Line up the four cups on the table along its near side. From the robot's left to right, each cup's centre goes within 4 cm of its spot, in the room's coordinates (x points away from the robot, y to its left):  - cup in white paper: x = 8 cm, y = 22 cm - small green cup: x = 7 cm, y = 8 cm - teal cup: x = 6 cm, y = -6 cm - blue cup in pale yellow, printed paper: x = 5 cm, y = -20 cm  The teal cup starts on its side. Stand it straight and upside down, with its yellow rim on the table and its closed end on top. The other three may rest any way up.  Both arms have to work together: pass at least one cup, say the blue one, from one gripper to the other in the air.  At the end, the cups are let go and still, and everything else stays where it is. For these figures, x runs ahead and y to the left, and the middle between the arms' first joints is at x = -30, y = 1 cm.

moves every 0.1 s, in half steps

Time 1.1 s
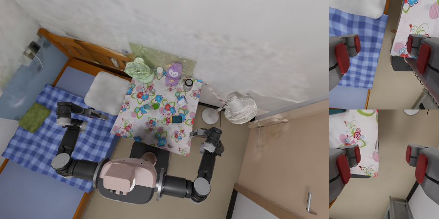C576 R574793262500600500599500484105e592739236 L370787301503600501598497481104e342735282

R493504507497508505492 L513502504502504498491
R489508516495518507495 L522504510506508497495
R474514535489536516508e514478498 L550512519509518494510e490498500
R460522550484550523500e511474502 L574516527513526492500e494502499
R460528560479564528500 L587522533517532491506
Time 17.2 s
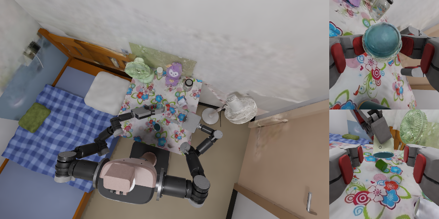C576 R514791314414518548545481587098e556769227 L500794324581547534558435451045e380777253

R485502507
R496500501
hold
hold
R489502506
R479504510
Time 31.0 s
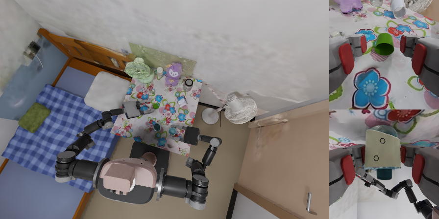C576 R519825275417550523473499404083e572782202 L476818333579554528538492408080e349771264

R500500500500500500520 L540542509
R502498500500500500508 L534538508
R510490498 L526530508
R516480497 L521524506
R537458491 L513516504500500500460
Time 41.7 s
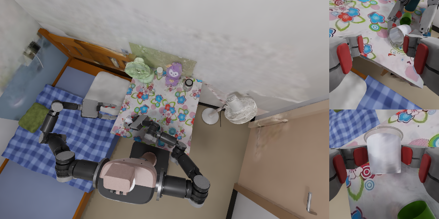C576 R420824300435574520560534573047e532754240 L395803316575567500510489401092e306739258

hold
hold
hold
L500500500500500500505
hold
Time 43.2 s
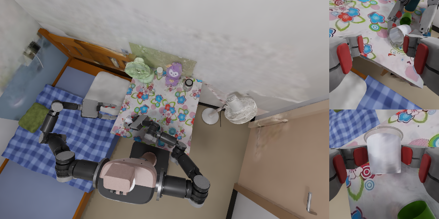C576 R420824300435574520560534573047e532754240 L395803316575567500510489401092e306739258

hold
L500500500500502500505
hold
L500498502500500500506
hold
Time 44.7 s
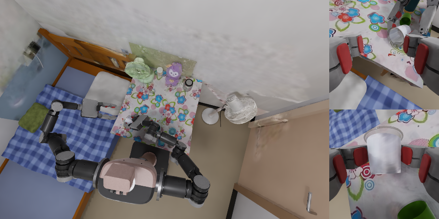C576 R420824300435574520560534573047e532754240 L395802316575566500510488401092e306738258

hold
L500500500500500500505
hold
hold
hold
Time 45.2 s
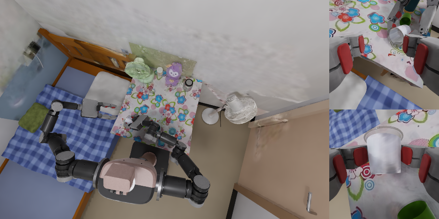C576 R420824300435574520560534573047e532754240 L395802316575567500510488401093e306738258

R502498500500500500540
R502498500500500500540
R500500500500500500540
R500500498500500500505
hold
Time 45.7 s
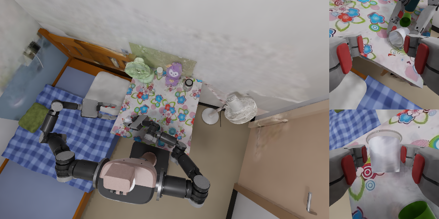C576 R420824300435573520560534573082e533754240 L395802316575566500510488401094e306738258

hold
R508488501
R514478499
R532450498
R548424495
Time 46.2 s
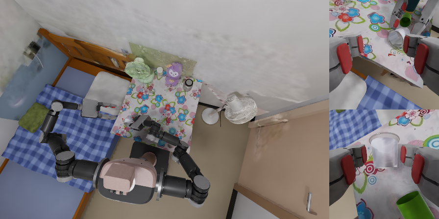C576 R425816298435574519560534573082e537753242 L395802316575566500510488401092e306738258

R546396498500500502511
R538378499500500502513 L500502500500500500505
R528366499
R520364496 L500500498500500500505
R525440493
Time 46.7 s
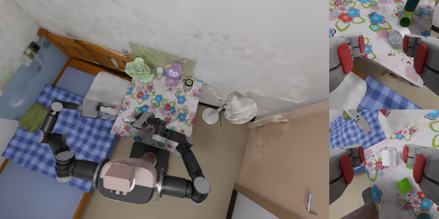C576 R434786297434573519559534573093e543742248 L395802316575567500510488401093e306738258

R533516492
R527546493
R512538498
R504522499
R502506500
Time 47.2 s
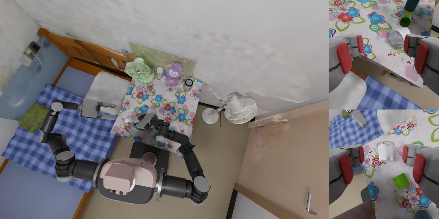C576 R438793296435573519560534573093e548748246 L395802316575567500510488401094e306738258

hold
hold
hold
hold
hold
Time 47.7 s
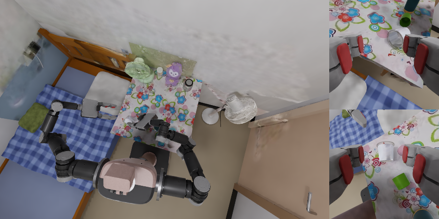C576 R438793296435573519560534573093e548748246 L395802316575567500510488401092e306738258

hold
L500500500500500500505
hold
L500500500500500500505
hold
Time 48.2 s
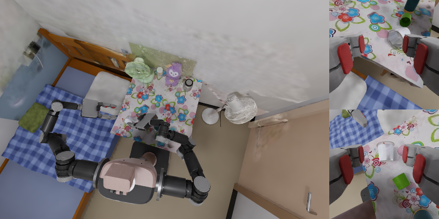C576 R438793296435573519560534573093e548748246 L395802316575567500510488401092e306738258

hold
hold
hold
hold
hold
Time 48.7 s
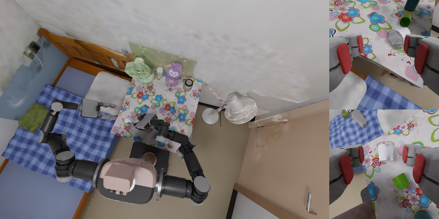C576 R438793296435573519560534573093e548748246 L395802316575567500510488401093e306738258

hold
hold
hold
hold
hold
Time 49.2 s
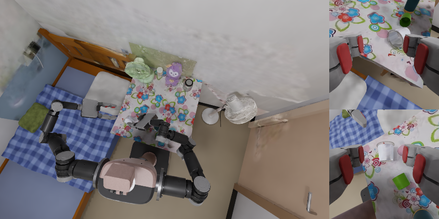C576 R438793296435573519560534573093e548748246 L395802316575567500510488401092e306738258

hold
L500500500500500500505
hold
L500500500500500500505
hold
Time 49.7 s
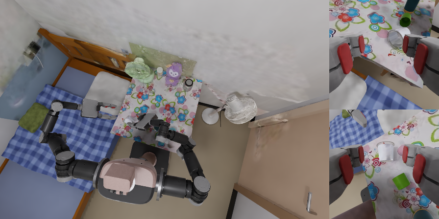C576 R438793296435573519560534573093e548748246 L395802316575567500510488401093e306738258

hold
hold
hold
hold
hold
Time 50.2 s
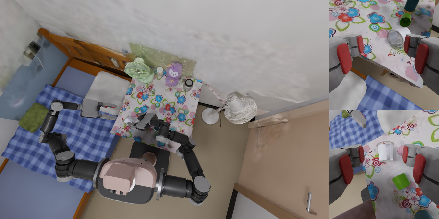C576 R438793296435573519560534573093e548748246 L395802316575567500510488401093e306738258

hold
hold
hold
hold
hold
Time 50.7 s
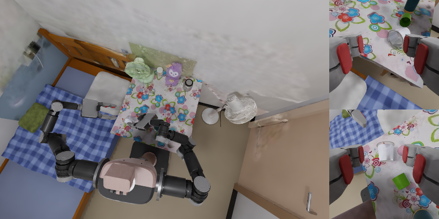C576 R438793296435573519560534573093e548748246 L395802316575567500510488401092e306738258

hold
L500500500500500500505
hold
L500500500500500500505
hold
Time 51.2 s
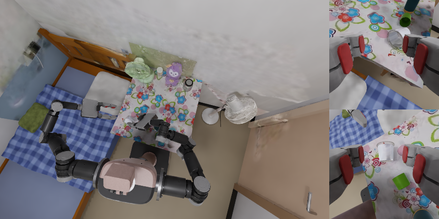C576 R438793296435573519560534573093e548748246 L395802316575567500510489401092e306738258

hold
hold
hold
hold
hold
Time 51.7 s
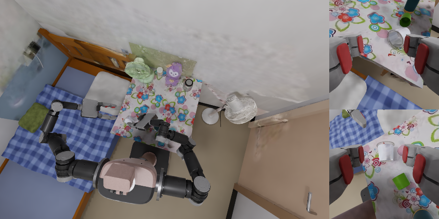C576 R438793296435573519560534573093e548748246 L395802316575567500510489401093e306738258

hold
hold
hold
hold
hold
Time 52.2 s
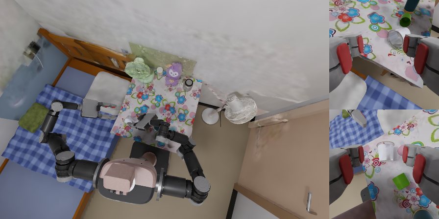C576 R438793296435573519560534573093e548748246 L395802316575567500510489401092e306738258

hold
L500500500500500500505
hold
L500500500500500500505
hold
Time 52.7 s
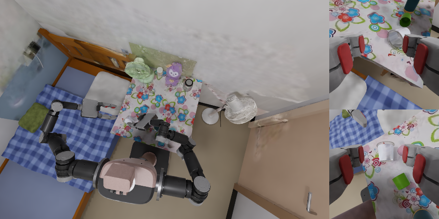C576 R438793296435573519560534573093e548748246 L395802316575567500510489401092e306738258

hold
hold
hold
hold
hold
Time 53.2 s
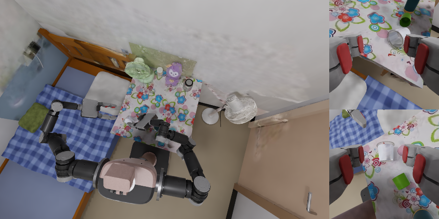C576 R438793296435573519560534573093e548748246 L395802316575567500510489401093e306738258

hold
hold
hold
hold
hold
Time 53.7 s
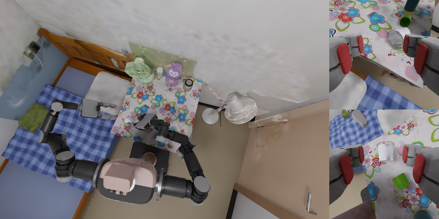C576 R438793296435573519560534573093e548748246 L395802316575567500510489401093e306738258

hold
hold
hold
L500500500500500500505
hold
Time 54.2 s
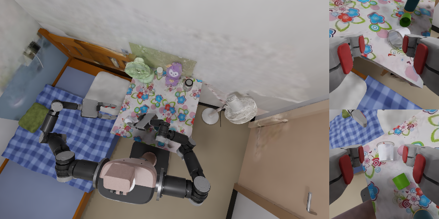C576 R438793296435573519560534573093e548748246 L395802316575567500510489401092e306738258

L500500500500500500505
hold
hold
hold
hold
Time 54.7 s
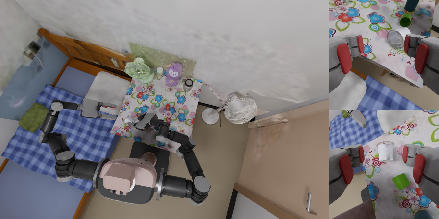C576 R438793296435573519560534573093e548748246 L395802316575567500510488401093e306738258

hold
hold
hold
hold
hold
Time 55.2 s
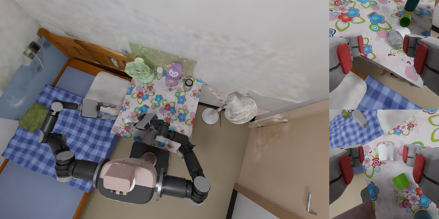C576 R438793296435573519560534573093e548748246 L395802316575567500510488401092e306738258

hold
hold
hold
L500500502500500500505
hold
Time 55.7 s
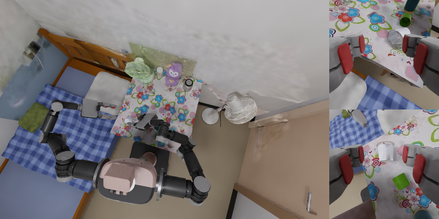C576 R438793296435573519560534573093e548748246 L395802316575566500510488401092e306738258

L498500500500500500505
hold
hold
hold
hold
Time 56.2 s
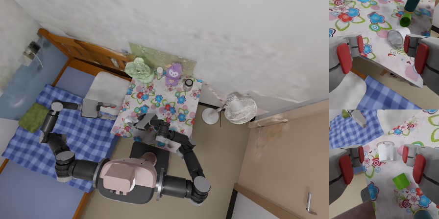C576 R438793296435573519560534573093e548748246 L395802316575566500510488401093e306738258

hold
hold
hold
hold
hold
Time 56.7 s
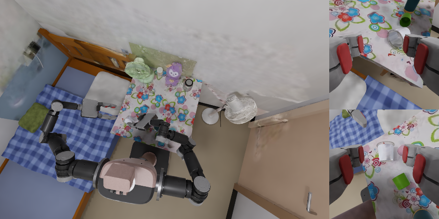C576 R438793296435573519560534573093e548748246 L395802316575566500510488401092e306738258

hold
L500500500500500500505
hold
L500500500500500500505
hold
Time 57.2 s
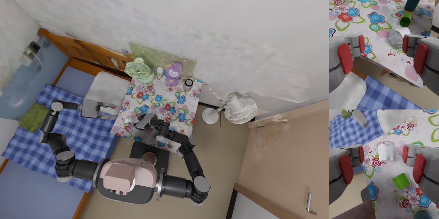C576 R438793296435573519560534573093e548748246 L395802316575566500510488401092e306738258

L500500500500500500505
hold
hold
hold
hold
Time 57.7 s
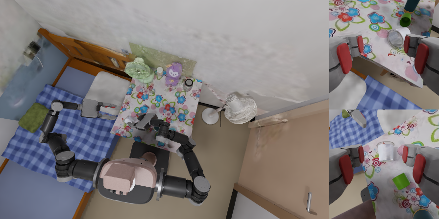C576 R438793296435573519560534573093e548748246 L395802316575566500510488401093e306738258

hold
hold
hold
hold
hold
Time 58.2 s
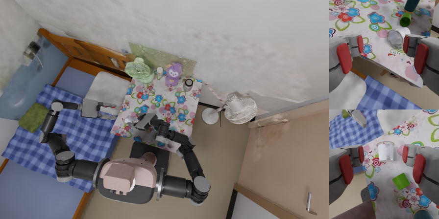C576 R438793296435573519560534573093e548748246 L395802316575566500510488401092e306738258

hold
L500500500500500500505
hold
L500500500500500500505
hold
